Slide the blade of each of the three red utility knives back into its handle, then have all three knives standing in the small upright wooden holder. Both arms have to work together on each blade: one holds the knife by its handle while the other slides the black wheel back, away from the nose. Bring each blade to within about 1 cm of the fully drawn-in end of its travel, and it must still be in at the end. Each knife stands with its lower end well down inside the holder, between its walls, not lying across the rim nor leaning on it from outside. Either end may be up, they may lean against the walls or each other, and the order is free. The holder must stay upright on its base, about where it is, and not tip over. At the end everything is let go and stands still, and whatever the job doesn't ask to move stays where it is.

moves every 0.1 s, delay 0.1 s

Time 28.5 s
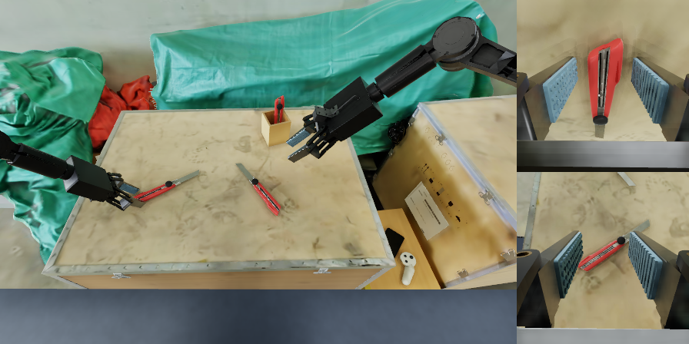C553 R521617348436576501501500600042 L410666344535591524443500582050 E500553

L500501500499500500460
L500500500500500500464
L500499500500500500471
L500498500500500500471
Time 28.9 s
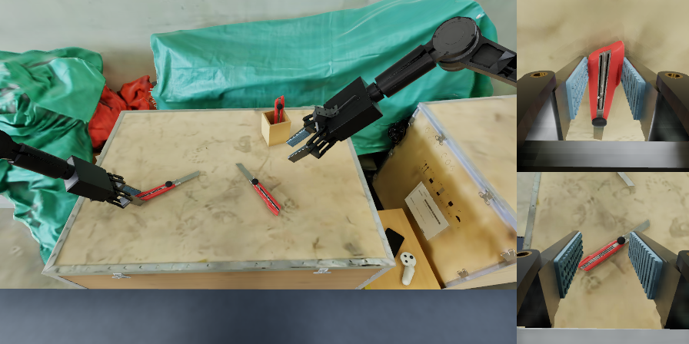C553 R521617348436576501501500600042 L410667344535591523443501582031 E500553

L500499501501500500471
hold
hold
hold
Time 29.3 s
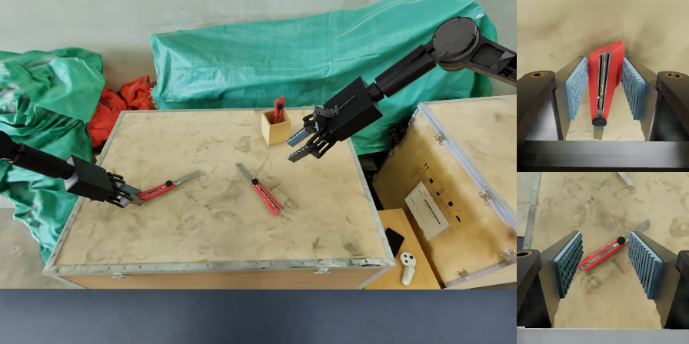C553 R521617348436576501501500600042 L410666344535591524443500583031 E500553

hold
L500495500
L501489500
L508476501501504499490
L516465501501507497490
R494499500 L531465502502511495490
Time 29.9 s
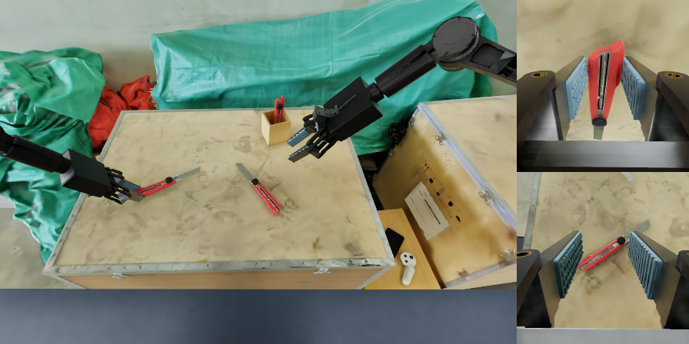C553 R521617348436576501501500600042 L413657345538590523448501585031 E500553

R488498500 L545468503503515494490
R475496500 L556478503503516492490
R465494500 L562487504502516492490
R463498499 L565491503501516492490
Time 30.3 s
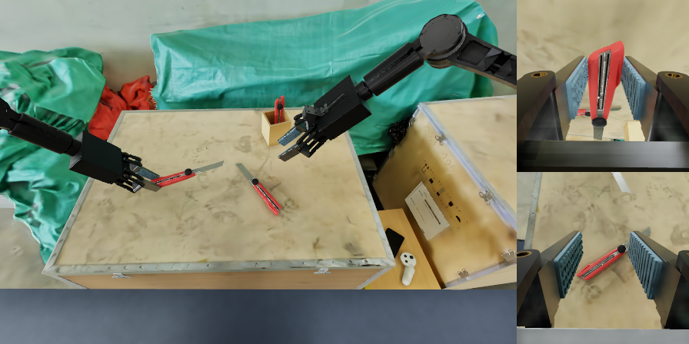C553 R511615347435576500501500600042 L435647346552584515470501595031 E500553

R465502500501499499500 L566492503501517492490
R475515500 L556494502501514493490
R483526499 L547495501500512494490
R491524499 L528497500500507496490
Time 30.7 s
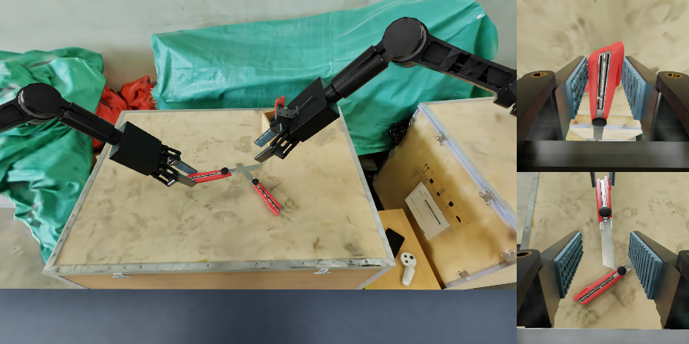C553 R501619348436577501500499600042 L457644347562579506490501599031 E500553

R496518499 L513498500500503498490
R499509500 L504500500
hold
hold
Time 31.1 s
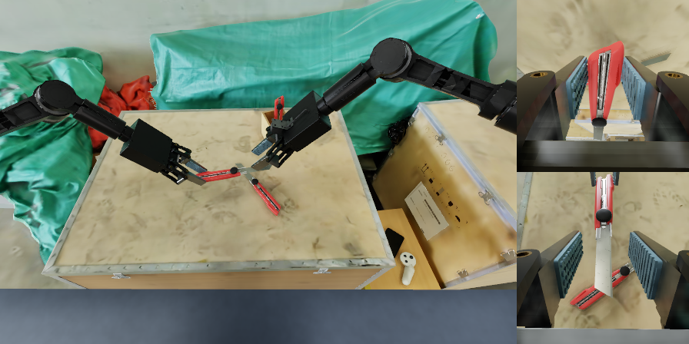C553 R499625348436577501500499600042 L462643348564577503494501600031 E500553

hold
R497502500
R494503500
R488507499500500501479
R484510499500500501479
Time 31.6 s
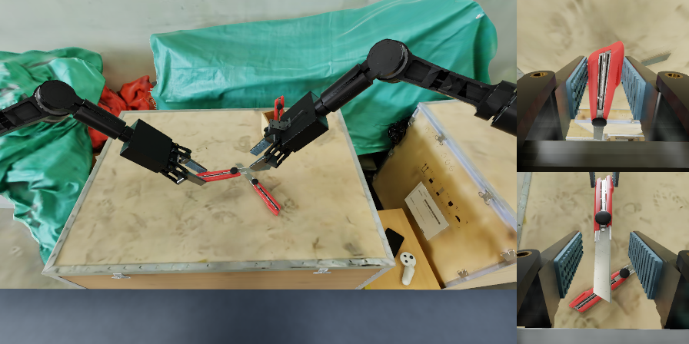C553 R497626348436577501500499600038 L462644348564577503494501600031 E500553

R482511498499500501471
R481511498499500501488
R481510498500500501489
R480509499
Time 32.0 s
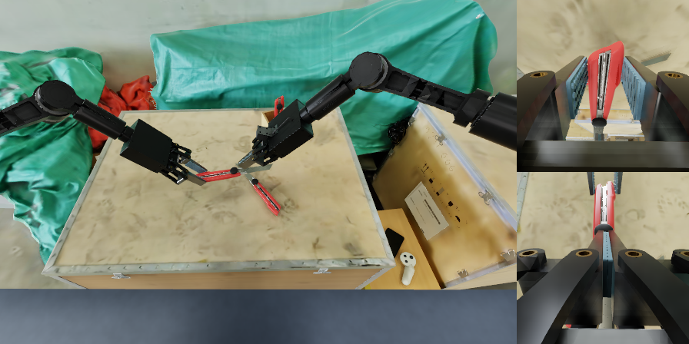C553 R488631347435576501500499600000 L462644348564577503494501600031 E500553

R478508499
R475507499
R474507499
R473507498
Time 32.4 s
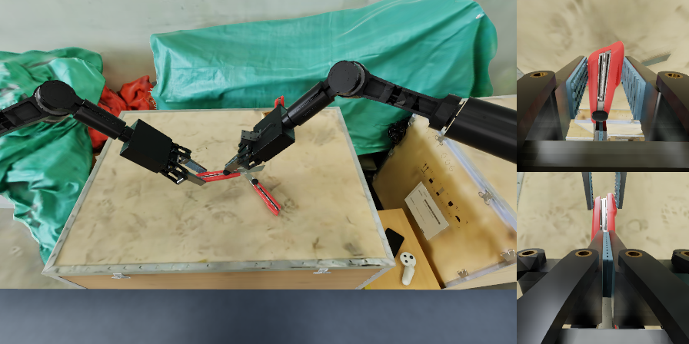C553 R480634348435576501501499600000 L462644348564577503494501600031 E500553

R473507498
R474507498
R478505498
R481504499
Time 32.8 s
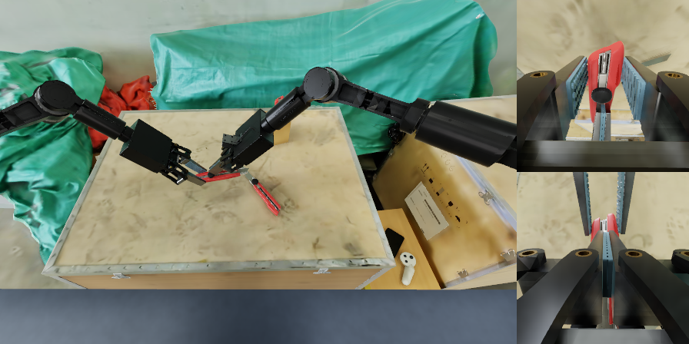C553 R469637347435576501501499600000 L462644347564577502494502600031 E500553

R488503499
R493502499
R497501500
hold
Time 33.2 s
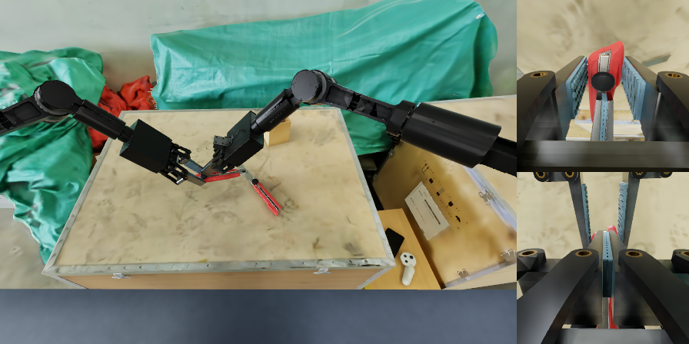C553 R465638348435576501501499600000 L462644348564577502494502600031 E500553

hold
hold
R503497500
R506494500
R514485500501500498514 L503497502502501501490
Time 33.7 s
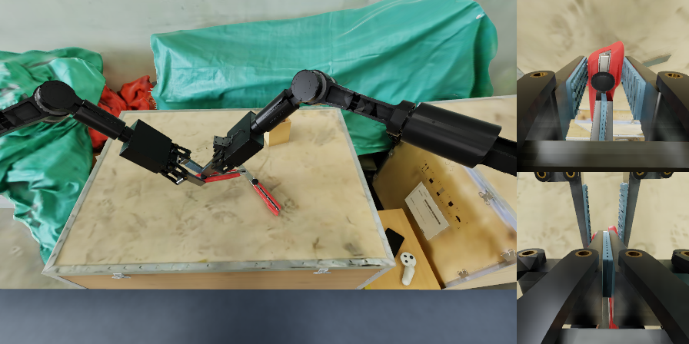C553 R465637347434576501500499600000 L462644347564577502494502600031 E500553

R521476501502500497506 L505495505505503503490
R530468505504499495510 L513487513512509507490
R538463509506499493505 L520480521519514510490
R545464517508500492514 L526475525524518512490
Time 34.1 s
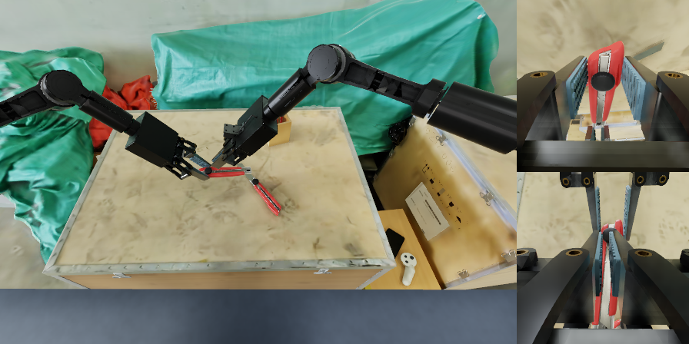C553 R475626348439579503499495600007 L466640351558581507504488599031 E500553

R550468522509500491513 L529472528526520514490
R552469524508501490518 L531470529527521515490
R552470525508502490512 L531470529527522515490
R552471525508502491517 L531470529527522515490
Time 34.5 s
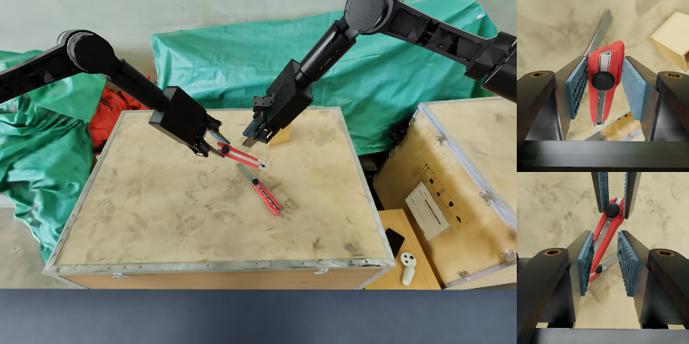C553 R500611358453587515499482598027 L480626365544586526544454577031 E500553

R553471524507502491512 L531470529527521515490
R553471524507503491518 L531470529527521516490
R552471525507503491513 L531470529527521517490
R550473524506503492518 L531470529527521517490
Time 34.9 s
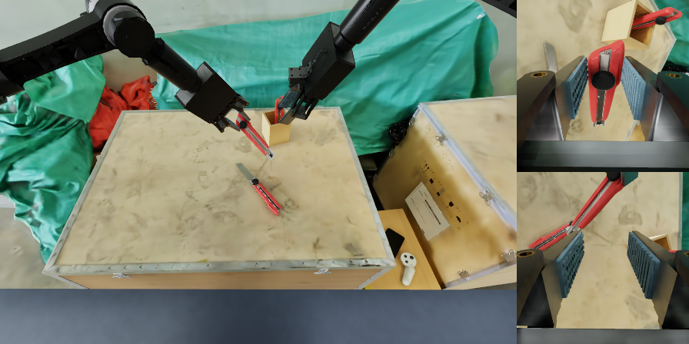C553 R519600366464590524498473596043 L492615376537581545573445540031 E500553

R548474522506504493512 L531470528527521517490
R535480516505503495511 L530475531527520517490
R523487510503502496506 L528479534528520518490
R511494505 L525490537526519517490
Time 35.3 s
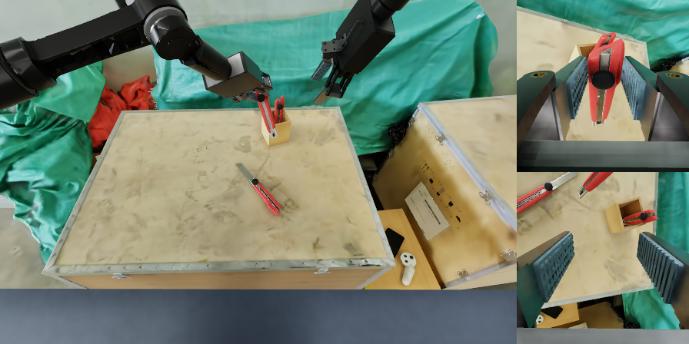C553 R538591375475591533500466594058 L506602392535564568593465486031 E500553

R502498502 L522499540524517516490
L517506535518512512490
L515510529512508508490
L509510519505503504490
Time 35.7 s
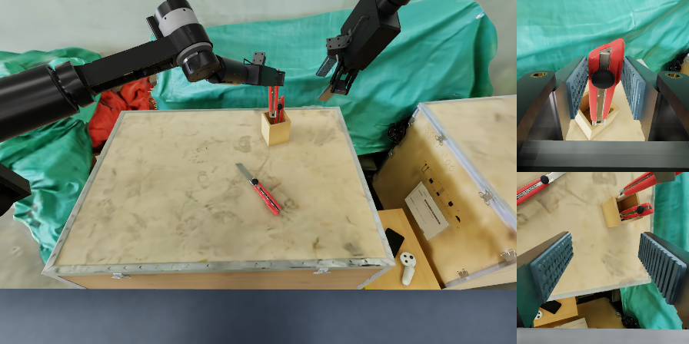C553 R539590375475591533500466594058 L514603408538551577591491461031 E500553

L505508510
L503504504
hold
hold
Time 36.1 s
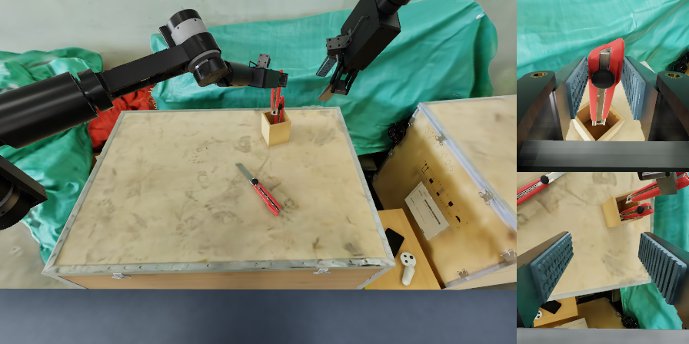C553 R539590375475591533500466594058 L515605410538551577592491461031 E500553

hold
L501500503
L503502505500501499490
L504508505
L503513506
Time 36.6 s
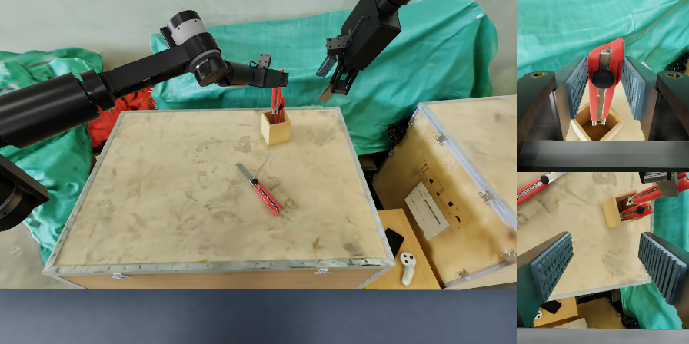C553 R539590375475591533500466594058 L516606411539550577591491460031 E500553

L501518504
L499523502
L497526501
L496526501
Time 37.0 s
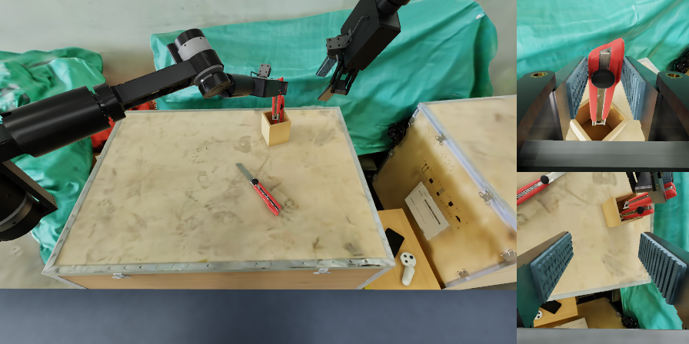C553 R539590375475591533500466594058 L516615413539550577591490460031 E500553

L496527501
L496528501
L496526501
L496524501
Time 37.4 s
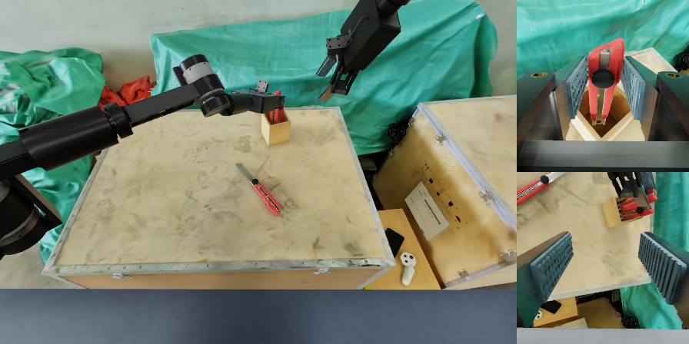C553 R539590375475591533500466594058 L515627413539550577591490460031 E500553

L497519500
L498514500
L499509500
L499505500
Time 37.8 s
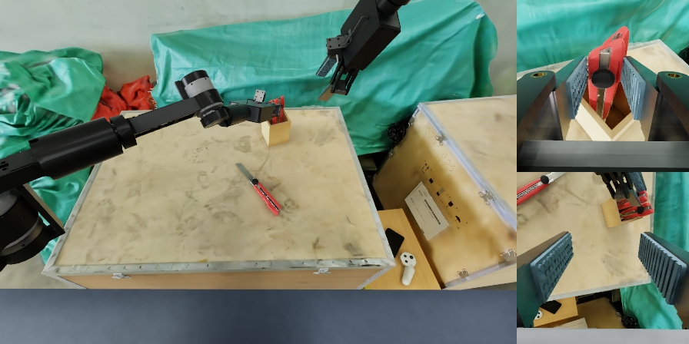C553 R539590375475591533500466594058 L513634414539550577591491460031 E500553

L500502501500500499515
L500500501500500499515
L500500500500500500514
L500500500500500500506
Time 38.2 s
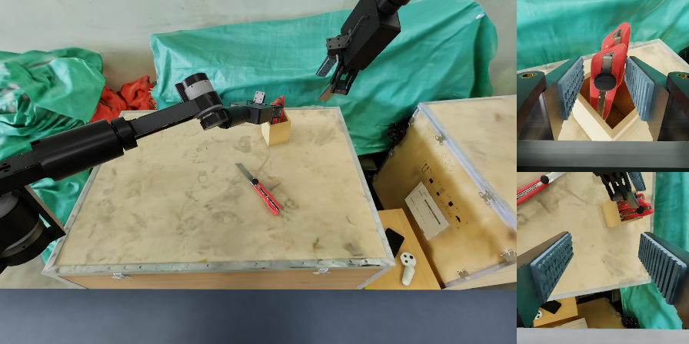C553 R539590375475591533500466594058 L513634414540550577591490460040 E500553

hold
hold
hold
hold
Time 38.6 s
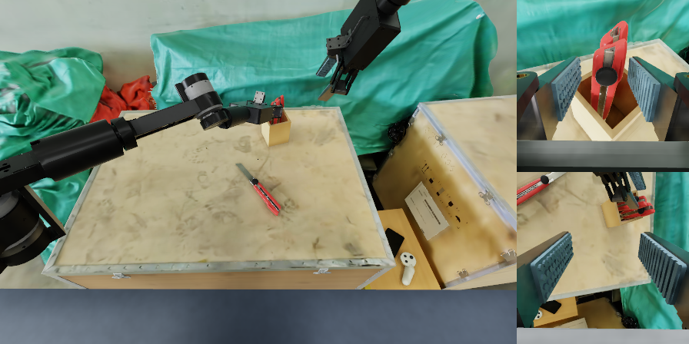C553 R539590375475591533500466594058 L513634414540550577591490460043 E500553

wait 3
R497508495498504501500 L498497496
R493516491496507501500 L495495491
R486530484494512501500 L491490483497496499500
R480542477492518501500 L486486477494493498500
R476549473490520501500 L484483472487488494500
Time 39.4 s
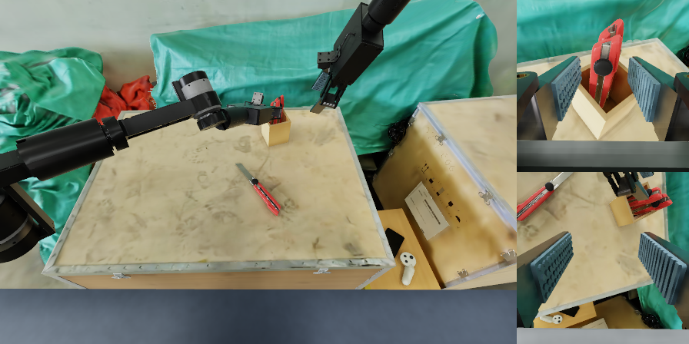C553 R534602369480593530521475594058 L511630406537553576593486465043 E500553

R475553472490521501500 L482482469481481491500
R475554471491521501500 L481483467477478490500
R474554470491521502500 L479486466475477489500
R474553470492520502500 L477490467475478489500
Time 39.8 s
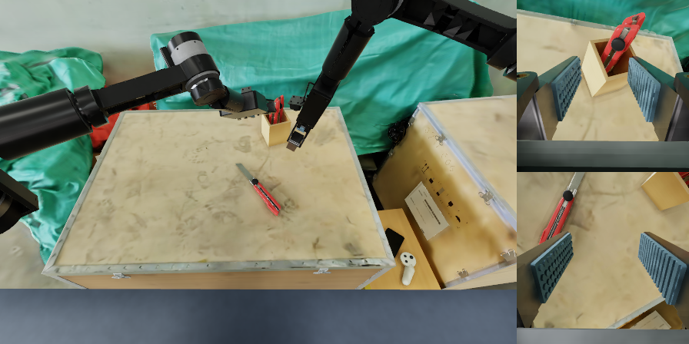C553 R524622359485596523549487586058 L502625394525570567594467499043 E500553

R474553470493520501500 L474493468474479488500
R476549473493519501500 L473495467474479487500
R478545475494517502500 L472495468474480488500
R485531482496511501500 L473495468474482487500
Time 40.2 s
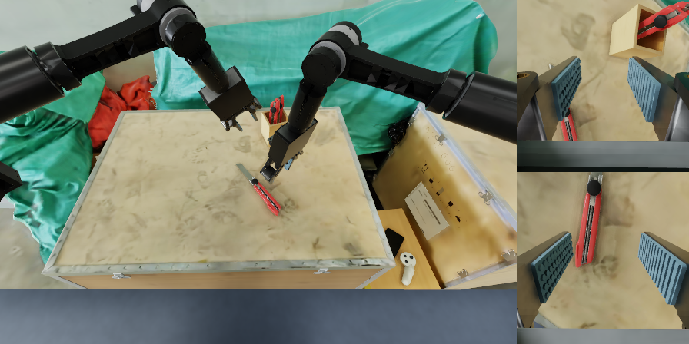C553 R512646346489598516576498565058 L490622377522590538578460548043 E500553

R491519489498506500500 L473495468474483486500
R495509495499503500500 L472496468474485487500
R499502498 L472496468474486487500
L472495468474488486500
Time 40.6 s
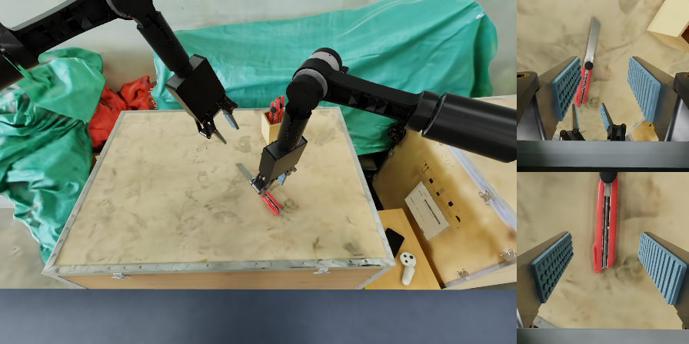C553 R510651343489598514579500561058 L479620363535593508556473578043 E500553

L472495468475489485500
L474495470477491486500
L475496472478493487500
L482497480484496491500
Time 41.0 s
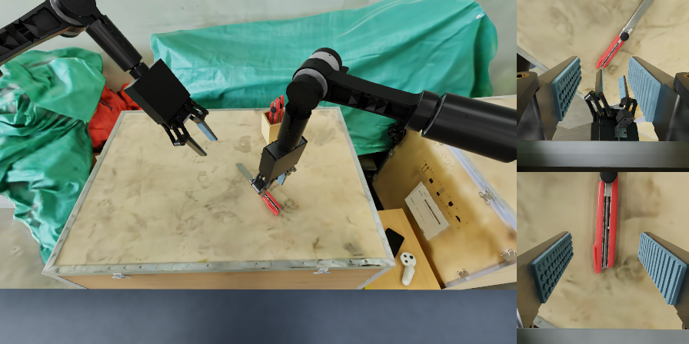C553 R510651343489598514579500561058 L468617349555582481540494591043 E500553

L489498487491498494500
L495499493496499497500
L499500498
hold
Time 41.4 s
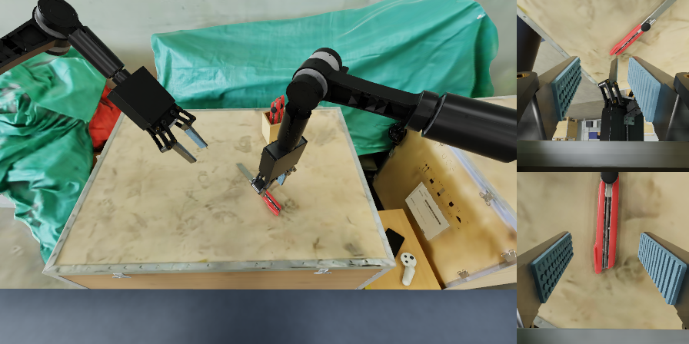C553 R510651343489598514579500561058 L465617346559577476538500592043 E500553

hold
R501504498
R502509496
R505517493500500500496
R508522490
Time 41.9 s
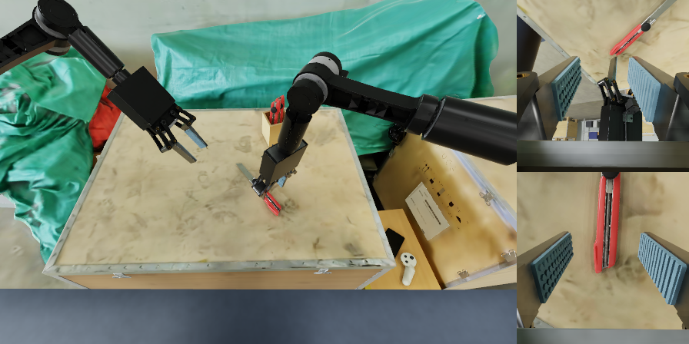C553 R511654341489598514579500561058 L465617346559577476538500592043 E500553

R508525491500500500494
R506526492
R504521495500500500494
R502516498500500500495
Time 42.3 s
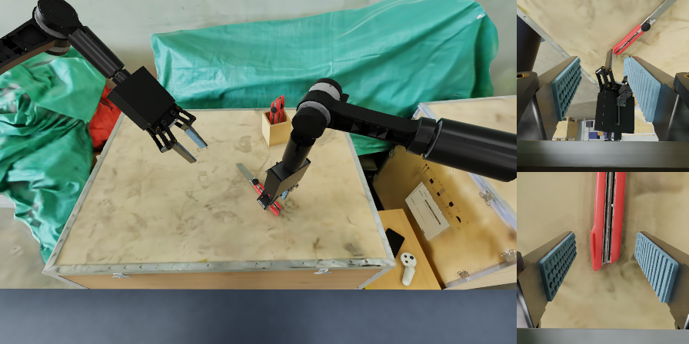C553 R513664338489598514579500561052 L465617346559577476538500592043 E500553

R501510499
R500506499
R500503500500500500460
R500501500500500500460
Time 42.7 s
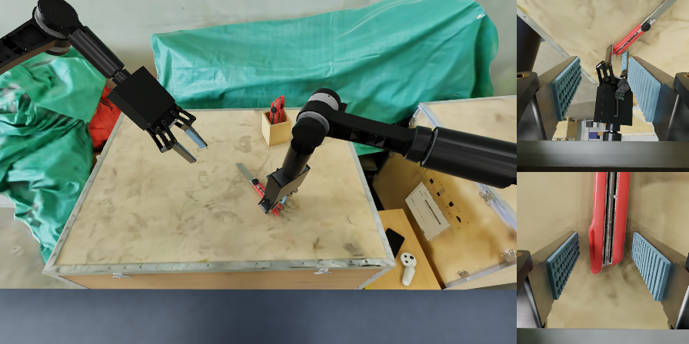C553 R513667337489598514579500562042 L465617346559577476538500592043 E500553

R500500500500501500464
R500500500500501500470
R500500501500500500470
R500500501500500500470
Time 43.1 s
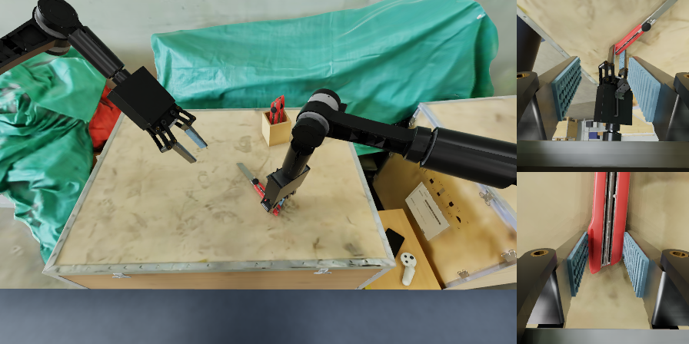C553 R513667337489598514579500561031 L465617346559577476538500592043 E500553

hold
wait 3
R500494500 L505499498
R500488499500499500490 L510498497
R501476498503492503490 L521495492
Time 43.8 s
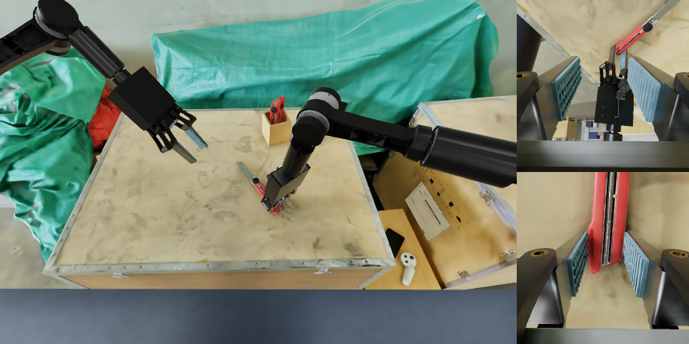C553 R513665337489598514579500561031 L466617345559577476538500593043 E500553

R501465497505485505490 L531492488
R505462490507478507490 L534496486
R508462482509471510490 L534500486
R511471479508474511490 L525513490
